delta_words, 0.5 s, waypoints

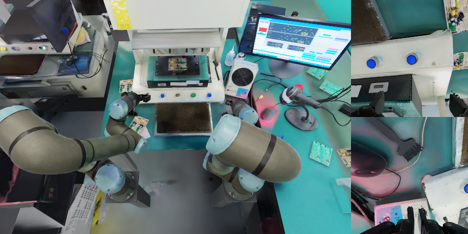R 315 950 620, 6 71 70, -93 -21 29, 9. L -223 907 664, 13 64 75, -99 0 17, 88. Camera 1090, -2 87 49, 100 2 0

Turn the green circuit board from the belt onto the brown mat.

R right 102 up 29 near 69 tipnear 14 cw 22 tipleft 11 open 11 L right 0 tipaway 0
